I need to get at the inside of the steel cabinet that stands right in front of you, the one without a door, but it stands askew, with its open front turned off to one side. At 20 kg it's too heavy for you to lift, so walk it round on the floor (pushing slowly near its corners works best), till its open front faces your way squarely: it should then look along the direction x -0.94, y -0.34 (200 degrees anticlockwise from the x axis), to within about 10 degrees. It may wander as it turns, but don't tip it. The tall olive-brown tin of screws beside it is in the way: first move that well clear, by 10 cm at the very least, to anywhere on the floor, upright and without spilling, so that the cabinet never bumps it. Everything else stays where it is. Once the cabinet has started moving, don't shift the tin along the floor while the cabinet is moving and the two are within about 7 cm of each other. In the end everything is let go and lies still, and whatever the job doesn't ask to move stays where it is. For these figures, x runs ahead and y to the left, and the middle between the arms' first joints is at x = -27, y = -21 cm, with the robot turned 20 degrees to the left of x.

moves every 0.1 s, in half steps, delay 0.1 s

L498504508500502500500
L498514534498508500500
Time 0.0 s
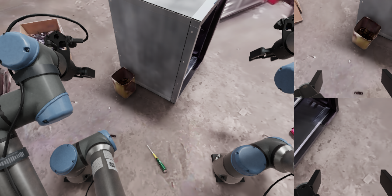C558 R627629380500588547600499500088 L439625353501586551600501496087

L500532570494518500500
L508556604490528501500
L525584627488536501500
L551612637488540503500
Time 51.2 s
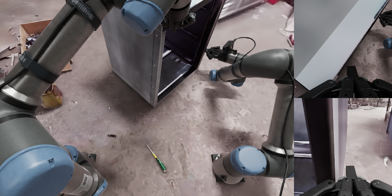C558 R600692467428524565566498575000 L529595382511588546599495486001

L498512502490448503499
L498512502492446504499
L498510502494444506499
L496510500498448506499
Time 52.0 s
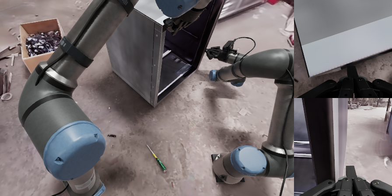C558 R600692467428524565566498575000 L528598383481590539589499545001

L498502500500492502499
hold
hold
hold
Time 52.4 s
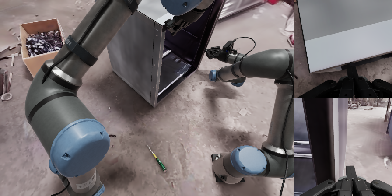C558 R600692467428524565566498575000 L528598383478590538586500550001

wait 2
L498500502
L496500504
R498500498 L494500504
L496500504
L496500504
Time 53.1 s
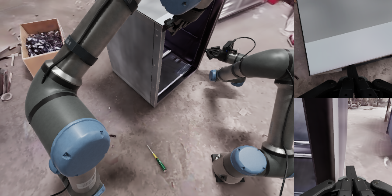C558 R600692467428524565566498575000 L527598383477590538586500551001

L496500504
L496500502
L496498500
R498498498 L496498502
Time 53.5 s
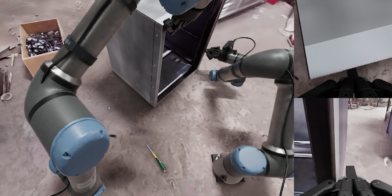C558 R600692467428524565566498575000 L527598384477590538586500551001

L496498504
L496498504
R498500498 L494498504
R500500500 L500500500
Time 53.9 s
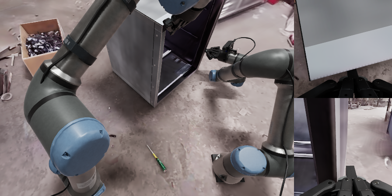C558 R600692467428524565566498575000 L527599384478590538586500550001

hold
L502500498
hold
hold
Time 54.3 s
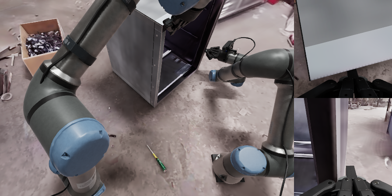C558 R600692467428524565566498575000 L527599384478590538586500550001

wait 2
R502496494 L500498500
R503494486
R499494486 L496498502
R494496492 L494498504
R488498497 L492498506
R486498493 L490496509
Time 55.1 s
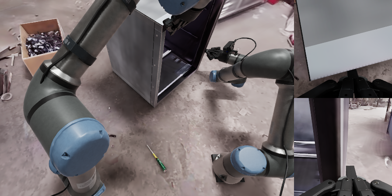C558 R600691465428524565567498574000 L527599384478590538586500550001

R485500491 L486494507
R483498489 L484494507500502500500
R483500491500498500500 L482494507
R481500491 L480492507
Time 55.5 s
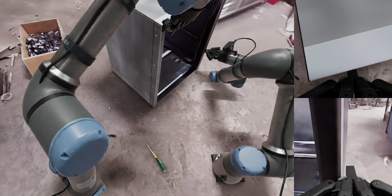C558 R600691465429524566568498574000 L526599384478590538587501550001

R477500489500500502500 L476494507
R481500491 L480496509
R481500489 L480496507502502500500
R483498489 L482494507
